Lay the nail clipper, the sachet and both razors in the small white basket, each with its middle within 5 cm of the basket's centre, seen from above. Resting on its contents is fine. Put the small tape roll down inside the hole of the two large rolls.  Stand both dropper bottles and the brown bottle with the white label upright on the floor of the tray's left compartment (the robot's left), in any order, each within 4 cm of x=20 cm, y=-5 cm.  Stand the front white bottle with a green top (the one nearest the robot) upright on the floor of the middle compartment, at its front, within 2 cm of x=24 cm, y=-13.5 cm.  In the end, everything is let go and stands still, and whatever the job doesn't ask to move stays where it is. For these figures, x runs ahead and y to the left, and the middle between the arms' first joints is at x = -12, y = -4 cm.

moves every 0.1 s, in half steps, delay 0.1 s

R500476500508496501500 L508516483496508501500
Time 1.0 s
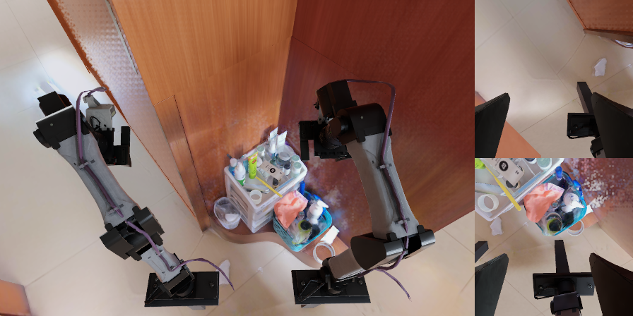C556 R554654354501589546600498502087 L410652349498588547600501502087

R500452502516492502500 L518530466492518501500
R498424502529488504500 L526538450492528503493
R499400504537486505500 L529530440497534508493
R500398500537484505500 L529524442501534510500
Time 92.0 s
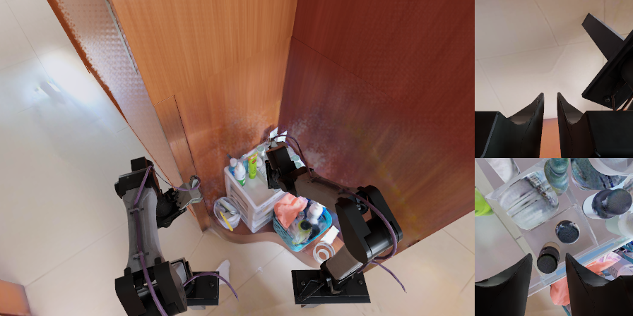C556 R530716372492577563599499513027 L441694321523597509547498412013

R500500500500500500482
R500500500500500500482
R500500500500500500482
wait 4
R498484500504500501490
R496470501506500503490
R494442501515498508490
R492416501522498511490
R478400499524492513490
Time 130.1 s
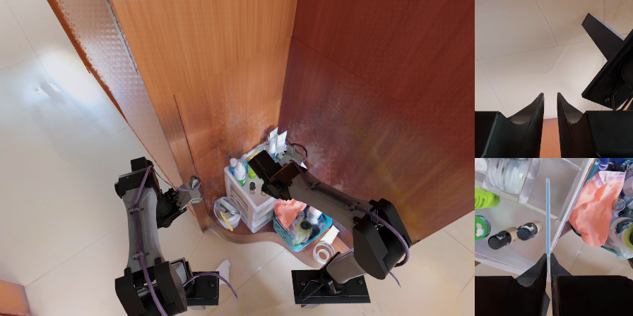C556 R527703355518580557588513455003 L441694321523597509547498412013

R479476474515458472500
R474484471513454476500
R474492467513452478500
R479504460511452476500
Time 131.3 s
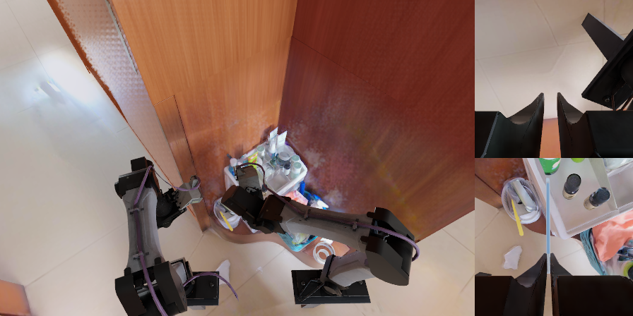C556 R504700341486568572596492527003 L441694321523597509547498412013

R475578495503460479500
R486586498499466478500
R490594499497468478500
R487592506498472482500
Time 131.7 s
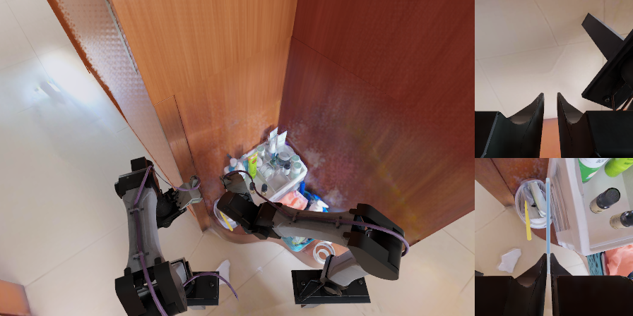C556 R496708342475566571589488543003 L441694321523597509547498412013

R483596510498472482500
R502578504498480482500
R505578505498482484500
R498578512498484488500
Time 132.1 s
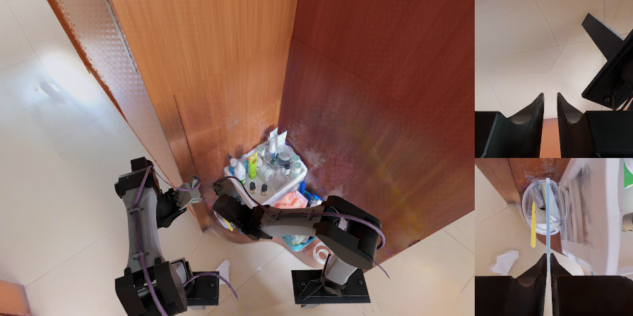C556 R490719345469567568584485553003 L441694321523597509547498412013

R496594519498482486500
R509576507496486486500
R509572509497488488500
R502574516497492492500
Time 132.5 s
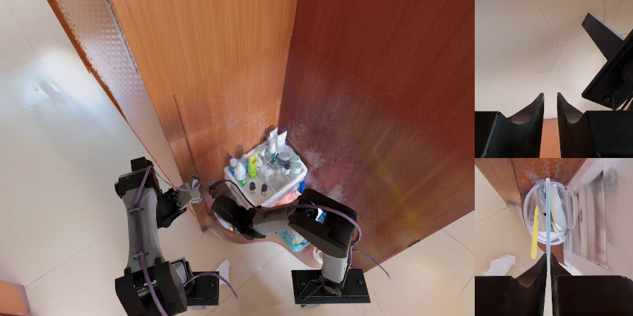C556 R486730348466567566580483557003 L441694321523597509547498412013

R503592520497494490500
R506568513497494490500
R496554515499494496500
R486544520
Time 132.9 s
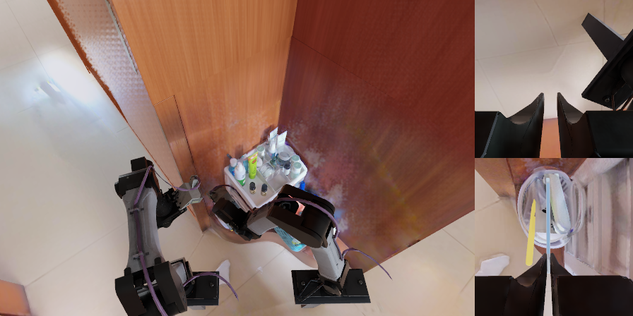C556 R487743351468570564579481559003 L441694321523597509547498412013

R490554517
R501556510
R501538508
R499526508
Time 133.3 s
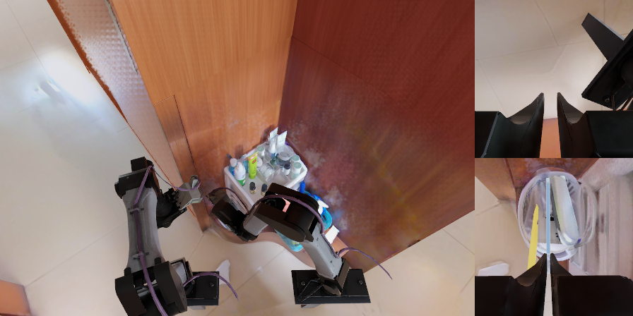C556 R485752353468570564578482559003 L441694321523597509547498412013

R499520508
R503522506
R504522503
R504520503
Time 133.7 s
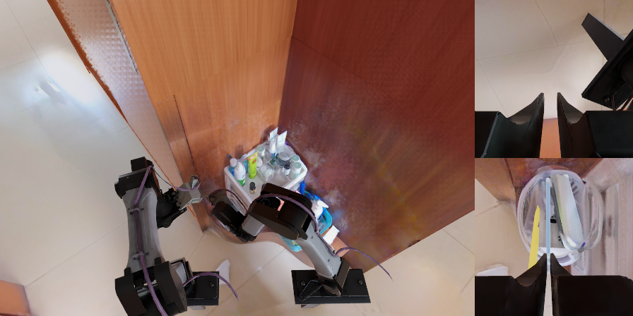C556 R484755353467569564578482560003 L441694321523597509547498412013

R502518504
R503518506
R502516504
R504510503
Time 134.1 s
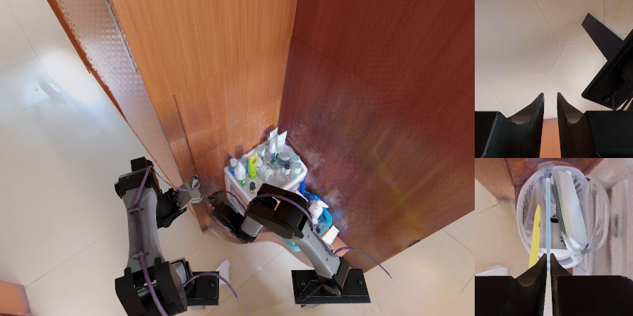C556 R484758353467569564578482560003 L441694321523597509547498412013

R504506503
R502502504
R502502504
R504502503
R504502503
R504504503
R504504503
R504502503
R504502503
R504502503
R504502503
R504502503
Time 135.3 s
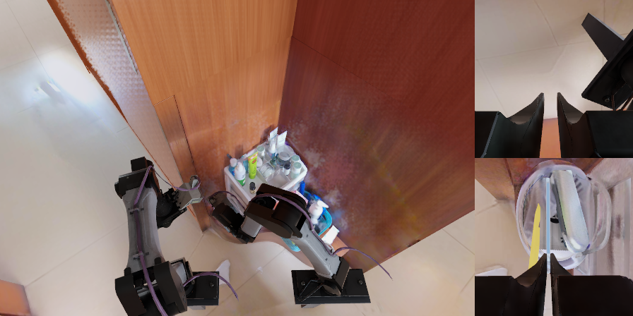C556 R484759354467569564578482560003 L441694321523597509547498412013

R504504501
R506504497
R504504498
R504502498
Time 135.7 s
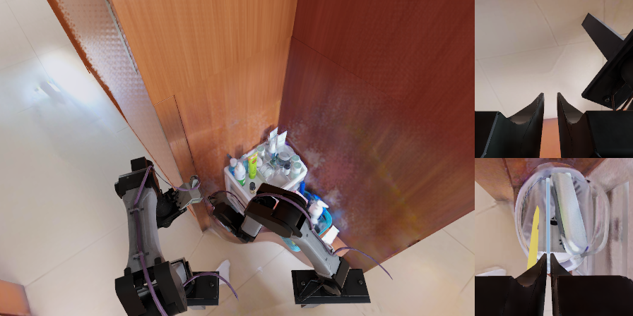C556 R484759354467569564578482560003 L441694321523597509547498412013

R504504498
R504502498
R504502498
R504502498
R504504498
R504502498
R504502498
R504502498
R504510498500500500490
R506520499
R508528499500502500498
R510532497
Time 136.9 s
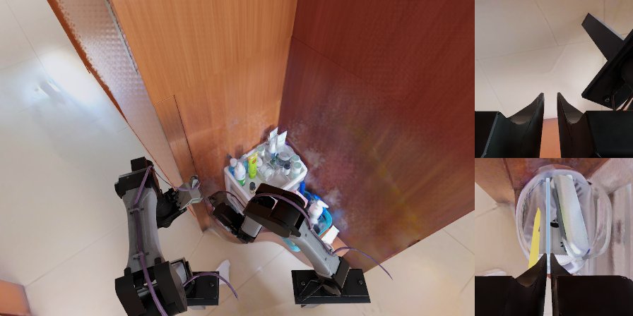C556 R484760355466568565578482560003 L441694321523597509547498412013

R508520497
R506508499
R502502500500500500514
R504502499500500500512
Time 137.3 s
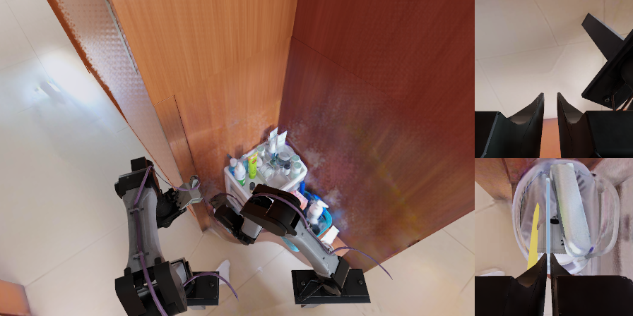C556 R484763354466568565578482560004 L441694321523597509547498412013

R502502500500500500508
R504504499
R504502499
R504502499
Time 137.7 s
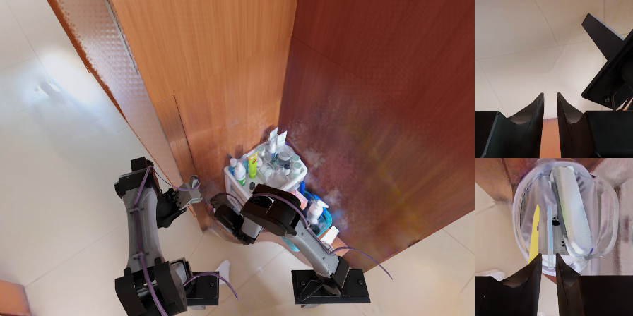C556 R484763354466568565578482560014 L441694321523597509547498412013

R503476496
R503450492
R501404490
R493358493505500507500
R493334493507502511500
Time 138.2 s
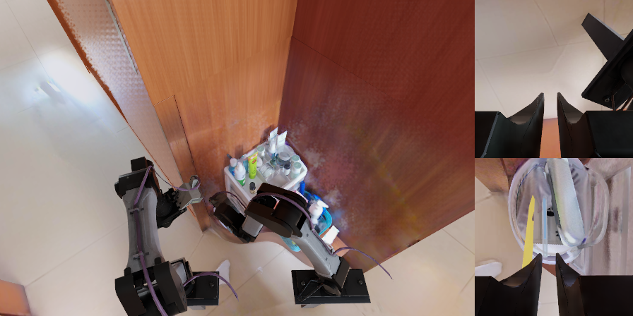C556 R486757353469571563577480561014 L441694321523597509547498412013

R500338488505502509500
R517352478505502505500
R527358472505502505500
R538360467505502507500
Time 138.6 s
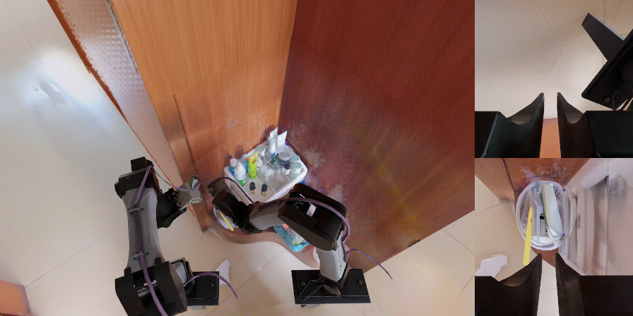C556 R488732352468570563577481561014 L441694321523597509547498412013

R548362464505504507500
R559376470503504508500
R566392480503506508500
R567422506501508508506
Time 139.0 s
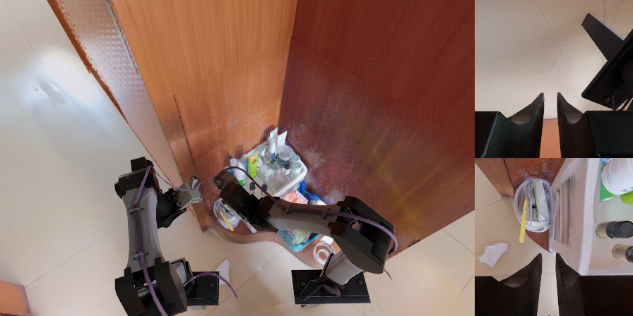C556 R495711347467570564577481561014 L441694321523597509547498412013

R570446527499510508506
R567466532497508504500
R565474532497504504506
R561476537497502506506
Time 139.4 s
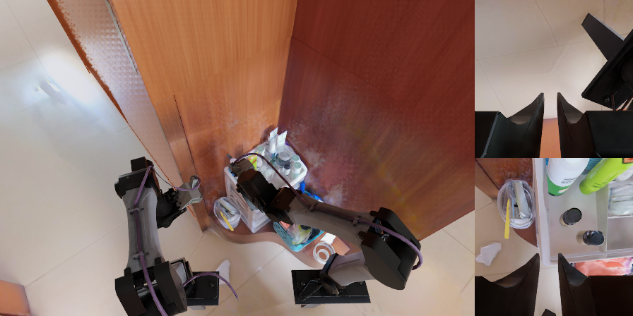C556 R507703352470569566582484554021 L441694321523597509547498412013

R564476540497504506500
R543482523497500504500
R539480523497498506506
R544472533497498508506
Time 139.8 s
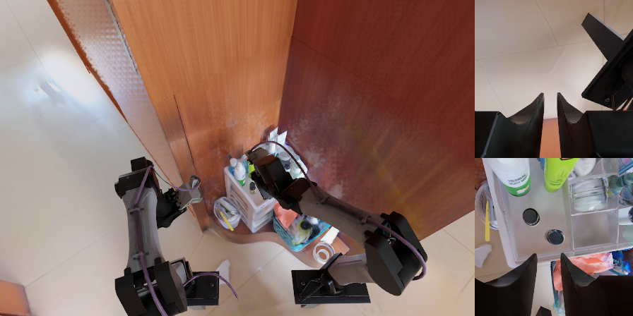C556 R518702359473571565586487550026 L441694321523597509547498412013

R556464543499502510500
R533462534503500508500
R530464532501498508505
R539468537499498508505
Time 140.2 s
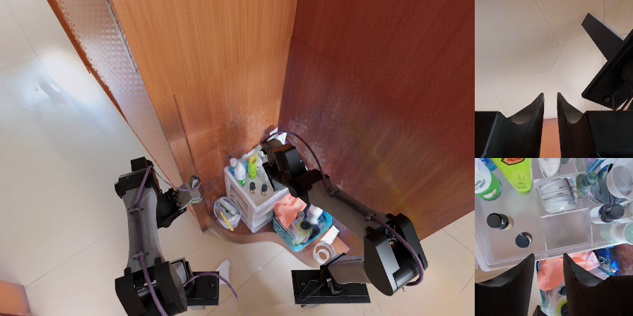C556 R528700366475572565588490546031 L441694321523597509547498412013

R555468550499502508500
R533478534499498506500
R530480532499498506506
R537478538497500506506
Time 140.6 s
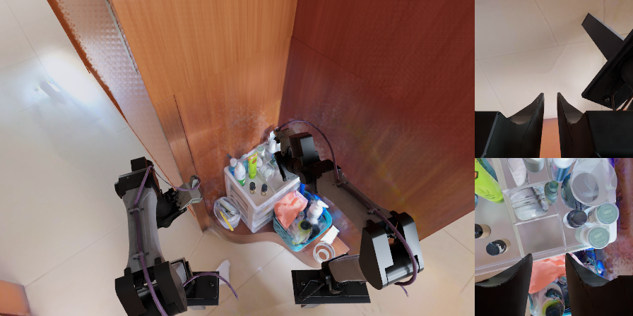C556 R537697373475572565591493542036 L441694321523597509547498412013

R552476548497502506500
R535476536
R526490529503498506500
R519502524503498506500
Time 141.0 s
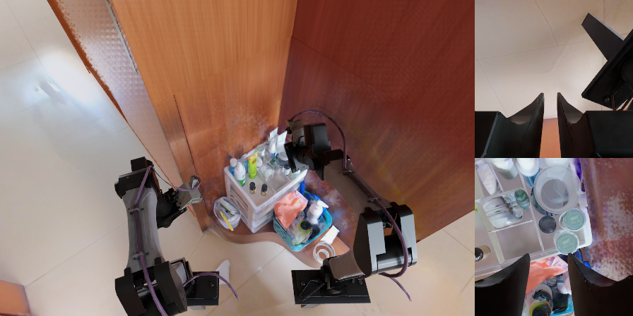C556 R545696380477573564592496538040 L441694321523597509547498412013

R523508525505500505500
R519508520503498506500
R507512509502496504500
R500518502502496504500
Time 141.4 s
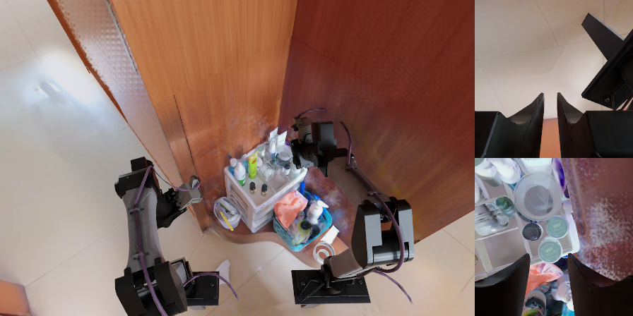C556 R550697384476571566593497537040 L441694321523597509547498412013

R496522497
R498532486
R500536484496498501500
R500536486
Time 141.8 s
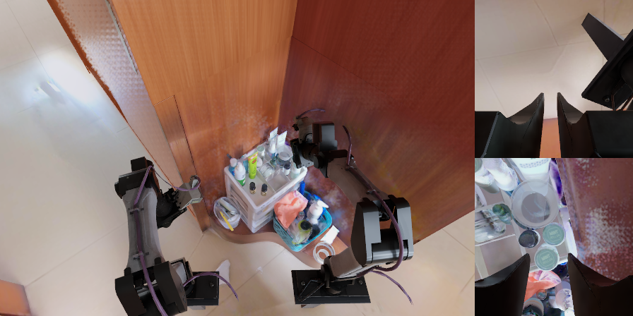C556 R550698386475568569593496537040 L441694321523597509547498412013

R500534486498498502500
R500530486
R500524484
R498518484494498501500
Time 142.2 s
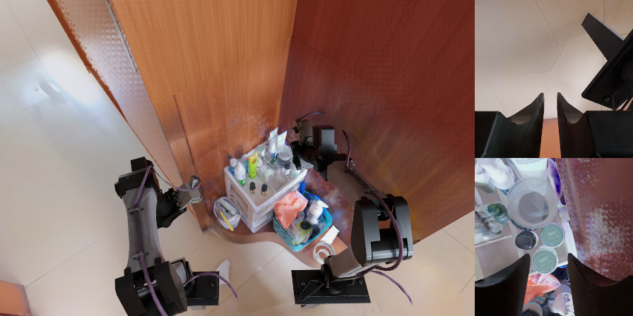C556 R550701386475567570593496537040 L441694321523597509547498412013

R498516484494498501500
R496516486
R496516486
R496516486
R496516486
R496514486
R496514486
R496514486
R498514486
R496514486
R497510488
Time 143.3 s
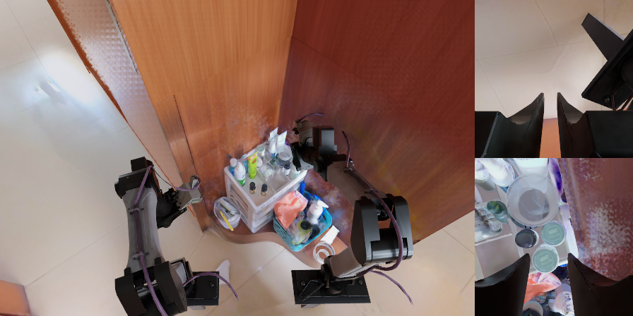C556 R550702386475568569593497537040 L441694321523597509547498412013

R499508490
R499508490
R497508490
R499506492
R499506492
R499506492
R499506492
R499506492
R499506492
R499504494
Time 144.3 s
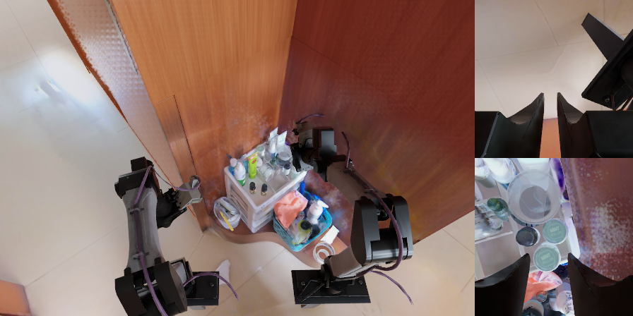C556 R550703385474568568593497538040 L441694321523597509547498412013

hold
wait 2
R500510498496500501508
R498520498494500499508
R500528500492500499500
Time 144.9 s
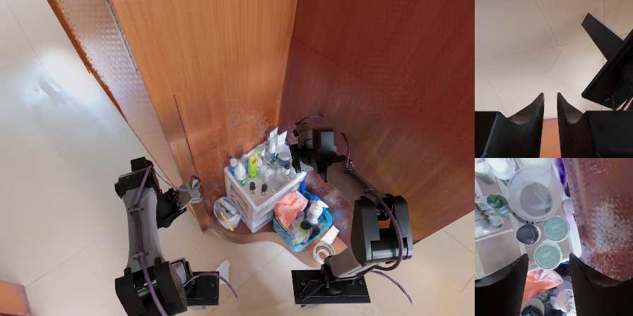C556 R550704384474569567593498538046 L441694321523597509547498412013

R500530500492500499500
R500528500494500499500
R500522500494500499500
R498522502
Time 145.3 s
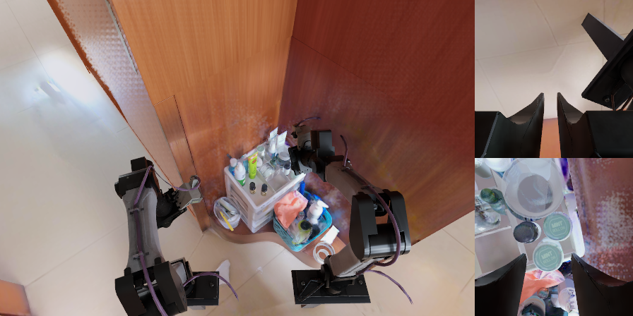C556 R550708384474572564593499538048 L441694321523597509547498412013

R499522504496500499500
R499518504
R499512504
R499506504
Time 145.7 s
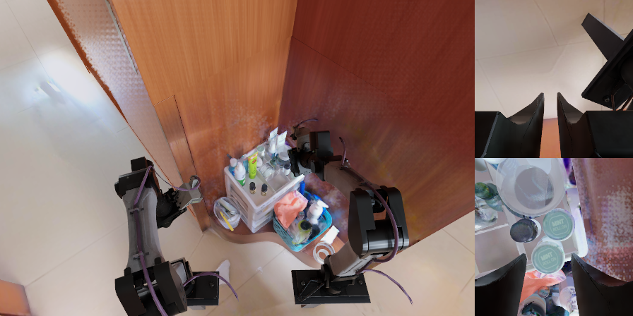C556 R550711383475574562593500538048 L441694321523597509547498412013

R499504506
R499502506
R499502506
R499502506
R499502506
R499502506
R499502504
hold
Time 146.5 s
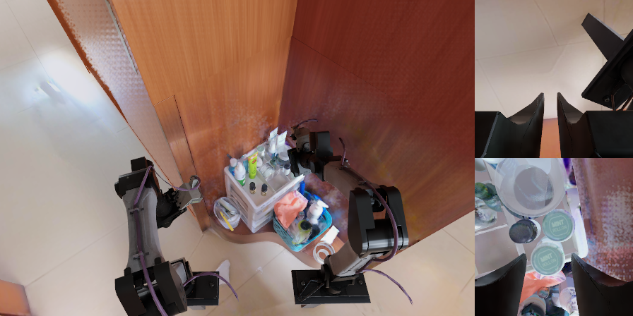C556 R550711384475574562593500538048 L441694321523597509547498412013

hold
hold
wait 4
R502500502498502500460
R502500502498500500460
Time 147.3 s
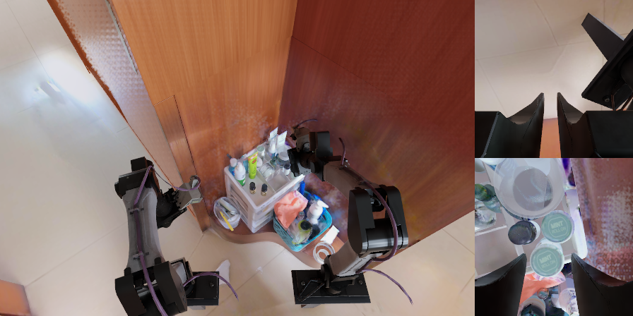C556 R550711384475574563593499538039 L441694321523597509547498412013

R500498502500500500470
R500498502500500500470
R500500500500500500470
hold
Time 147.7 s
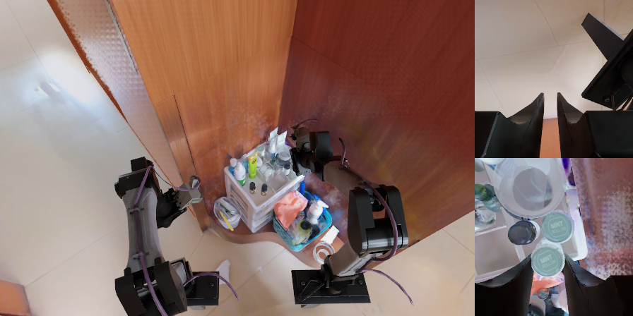C556 R550711384475574563593499538031 L441694321523597509547498412013

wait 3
R500484498502500500490
R499468494506500501490
R502438488512500502490
R503410479516500502490
R490392469514500502490
R477390465510498501490
R453410476506496501490
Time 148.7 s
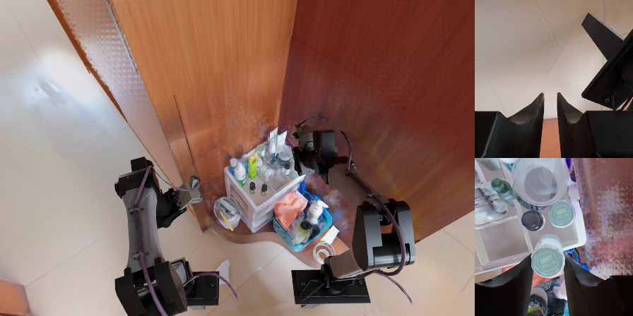C556 R550703379475573563592499538031 L441694321523597509547498412013

R426416491506496503490
R431428499506498503490
R438462502509502505490
R444490505509504505490
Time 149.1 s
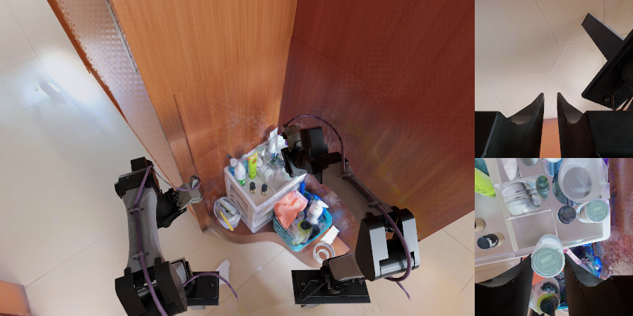C556 R540697374472575560590499544031 L441694321523597509547498412013

R458498503507504505490
R479528495500506502490
R493544495498506500490
R495546495496506501490
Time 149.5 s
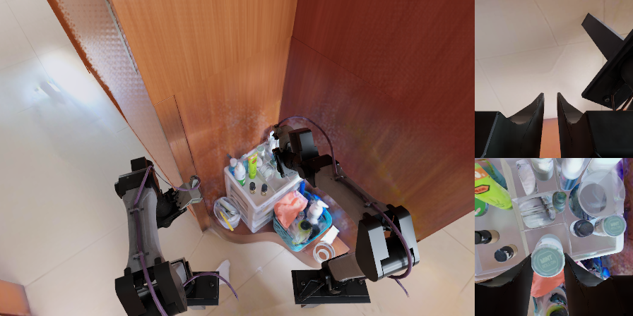C556 R533698375471572563590497544031 L441694321523597509547498412013

R495540493
R496522497
R496516497
R496512499
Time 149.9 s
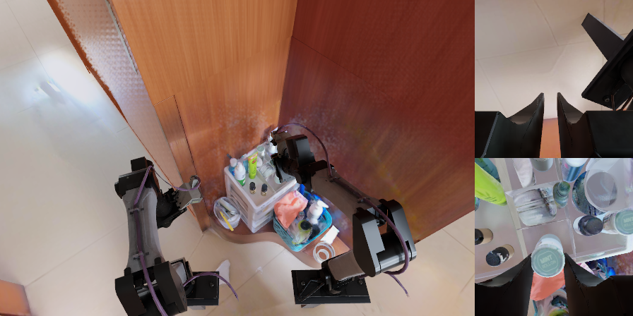C556 R533705374472573562590497544031 L441694321523597509547498412013

R498516496
R496516497
R496516497
R496514497
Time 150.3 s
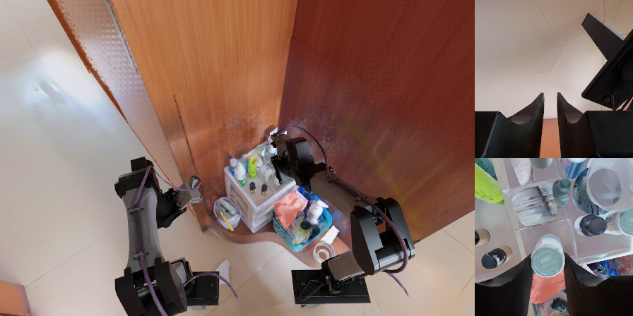C556 R533708374472573562590497543031 L441694321523597509547498412013

R496510497
R496504499
R496498499
R496496499
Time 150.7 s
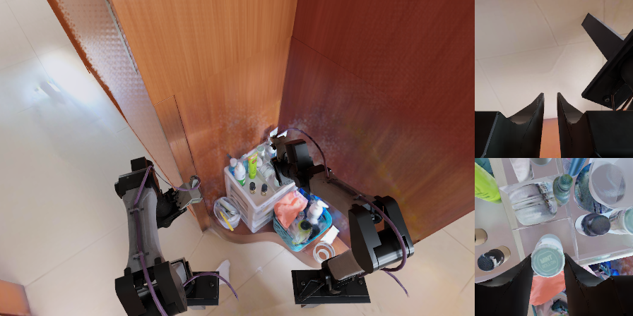C556 R533710374472573562590497543031 L441694321523597509547498412013

R496496499
R496496499
R496496499
R496496501
R496494501
R498496500
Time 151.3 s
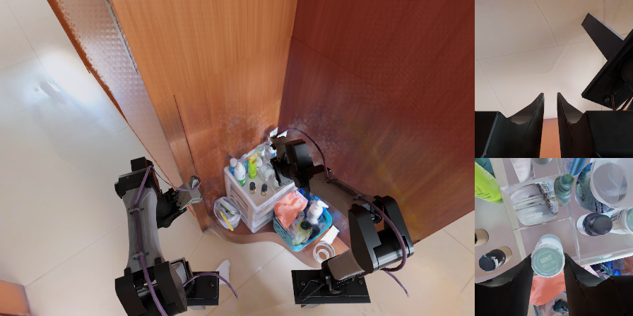C556 R533710374472573562590498543031 L441694321523597509547498412013

R498496500
R500496500
R500496500
R500496500
R500496500
R500494502
R498494502
R498494502
R498494502
R498494502
R498494502
R500494502
R500494502
R500494502
R500494502
R500494502
R500502502498500500490
R500512502
R500510502
R500510502
R502514500496500499514
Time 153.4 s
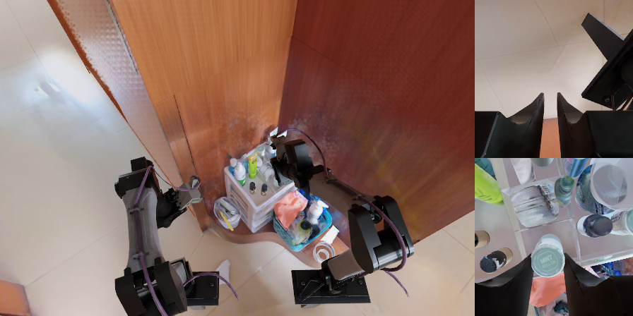C556 R533710374472573563591498542031 L441694321523597509547498412013

R502514500496500499511
R502512500496500499509
R500512500
R500512500
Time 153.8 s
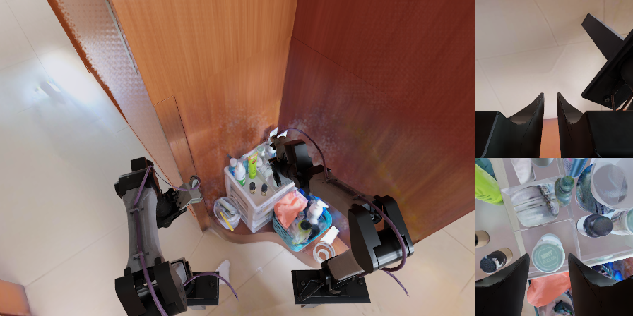C556 R533710374472573563591498542041 L441694321523597509547498412013

R502512500
R502492500500500500500
R502474500506500501500
R502450502513504504500
R504426503519506506500
R509432509515518506500
R514448516511528505500
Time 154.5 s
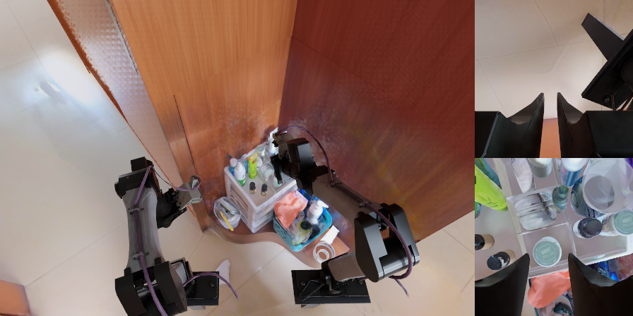C556 R533703375472568568591498540041 L441694321523597509547498412013

R518466528504540503500
R521466538504546503500
R524468543504552503500
R527478541502554502500
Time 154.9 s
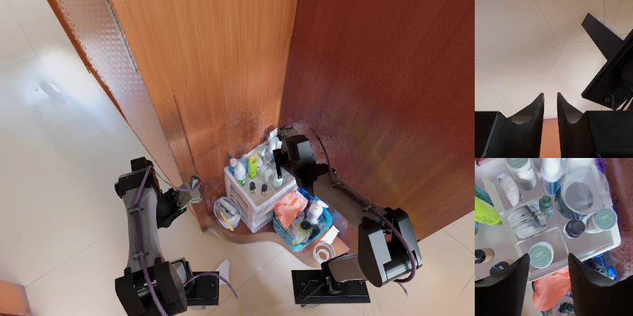C556 R535698377483566574597498524041 L441694321523597509547498412013

R529484541500556502500
R529482541502556502500
R528480543504556503495
R527480541504556503495
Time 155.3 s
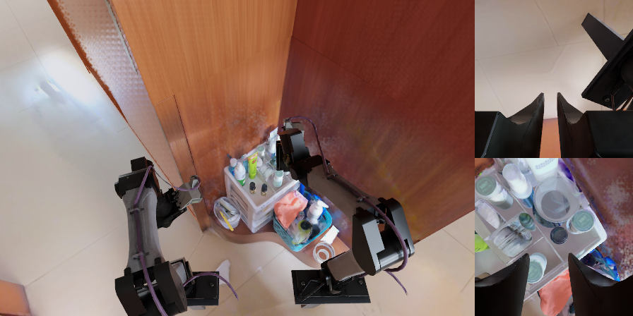C556 R539697382502566575600498499040 L441694321523597509547498412013

R523498535506548503500
R520512530508540503500
R515520522508530503500
R510520517506520501500
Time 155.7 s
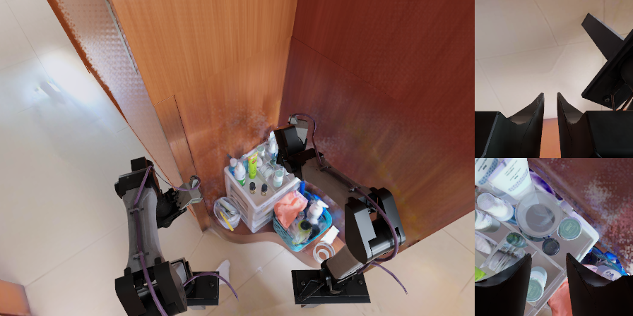C556 R542697386517565574597500477037 L441694321523597509547498412013

R507524507504512499500
R506532501500508498500
R507540495498506496500
R509544493496504497500
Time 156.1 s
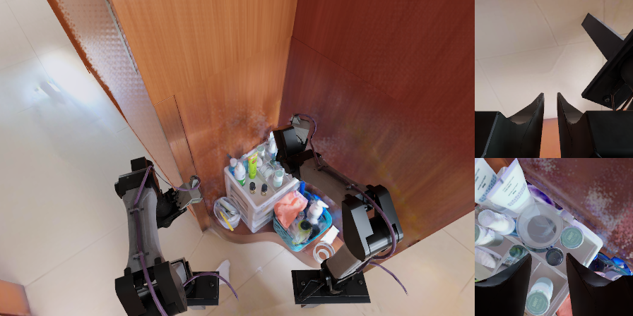C556 R542698388520561576596504471037 L441694321523597509547498412013

R509542493496504497500
R507540493496502497500
R507532493496502497500
R507528493493502495500
